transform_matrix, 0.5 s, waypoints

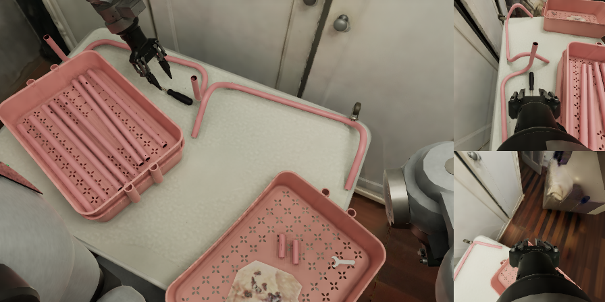R 398 -466 233, 21 -32 -93, -85 -53 -1, 24. L 522 231 53, 2 -48 -88, -100 -6 1, 47. Camera 103 -266 833, 38 26 -89, 57 -82 0
right matrix: 0.484 -0.851 0.205 0.398 -0.790 -0.526 -0.315 -0.466 0.376 -0.009 -0.927 0.233; gripper: 0.024
left matrix: 0.057 -0.998 0.019 0.522 -0.875 -0.059 -0.481 0.231 0.481 0.011 -0.876 0.053; gripper: 0.047

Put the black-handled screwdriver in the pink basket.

right matrix: 0.483 -0.851 0.206 0.398 -0.790 -0.525 -0.315 -0.466 0.377 -0.011 -0.926 0.233; gripper: 0.025
left matrix: 0.041 -0.999 0.008 0.526 -0.875 -0.040 -0.482 0.195 0.482 0.012 -0.876 0.014; gripper: 0.046
